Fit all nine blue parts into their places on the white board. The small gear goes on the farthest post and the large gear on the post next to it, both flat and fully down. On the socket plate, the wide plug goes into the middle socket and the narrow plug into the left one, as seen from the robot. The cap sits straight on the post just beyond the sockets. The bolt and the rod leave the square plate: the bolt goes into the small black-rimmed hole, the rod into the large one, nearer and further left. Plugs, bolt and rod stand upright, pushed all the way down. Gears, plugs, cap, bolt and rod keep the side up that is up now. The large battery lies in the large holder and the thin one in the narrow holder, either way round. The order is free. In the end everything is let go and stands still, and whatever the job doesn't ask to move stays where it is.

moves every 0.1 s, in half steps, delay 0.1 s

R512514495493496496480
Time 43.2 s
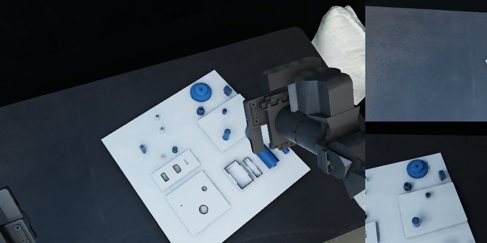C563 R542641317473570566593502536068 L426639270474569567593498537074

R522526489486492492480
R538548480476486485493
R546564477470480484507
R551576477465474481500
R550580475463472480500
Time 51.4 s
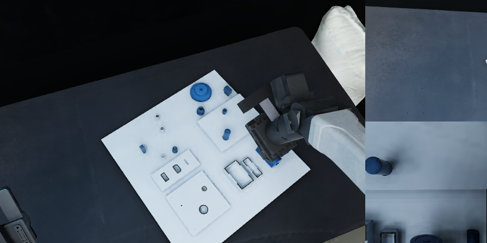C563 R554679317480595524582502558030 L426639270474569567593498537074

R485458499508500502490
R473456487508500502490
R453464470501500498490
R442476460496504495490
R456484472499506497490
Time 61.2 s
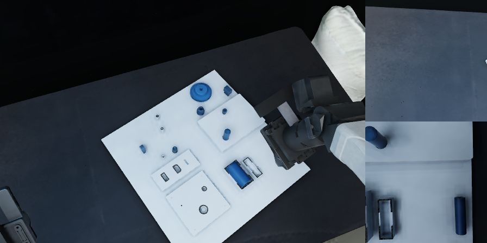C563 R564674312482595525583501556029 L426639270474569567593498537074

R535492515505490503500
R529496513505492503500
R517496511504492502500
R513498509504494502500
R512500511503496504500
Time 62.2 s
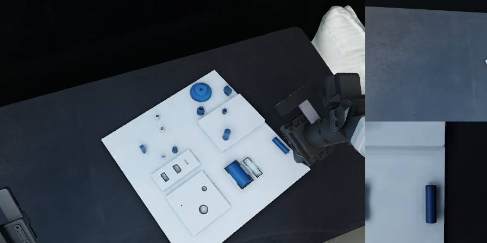C563 R573675314480595525581502559032 L426639270474569567593498537074

R504496509505498503500
R501496510
R501496510
R500496509
R500496509
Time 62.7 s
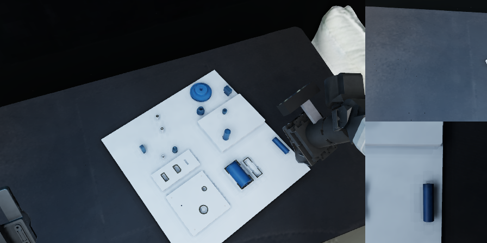C563 R574675314479594526580501560032 L426639270474569567593498537074

R501496507
R500496504
R500498504
hold
hold
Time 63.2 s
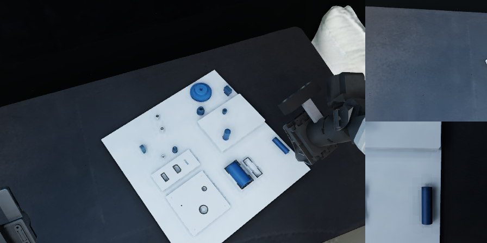C563 R574675315478594527580502560032 L426639270474569567593498537074

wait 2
R492508511
R484518521499500497500
R476528528
R470536527
R471534525
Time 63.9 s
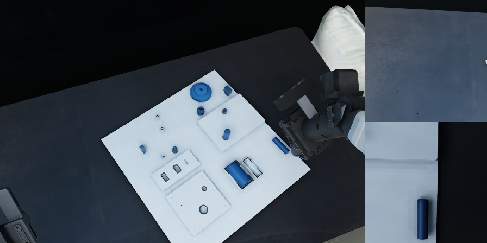C563 R571678320478593528579501561032 L426639270474569567593498537074

R477530522
R483522516
R486518513
R487516511
R490514506
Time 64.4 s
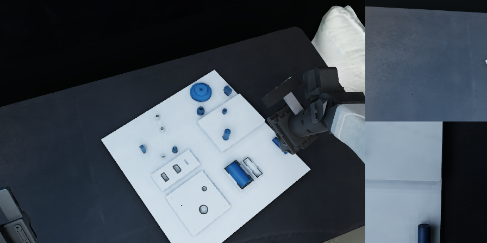C563 R568682325478594527580501561032 L426639270474569567593498537074

R492514502
R492516502
R492514502
R492516502
R491516504
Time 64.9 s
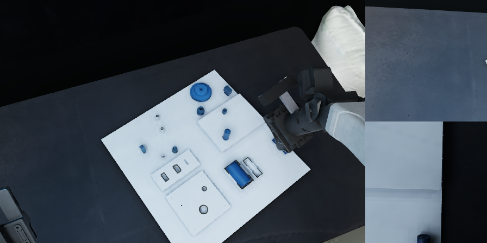C563 R567685326478594527580501560032 L426639270474569567593498537074

R491514504
R494510499
R496506498
R496504498
R496504498
R496504498
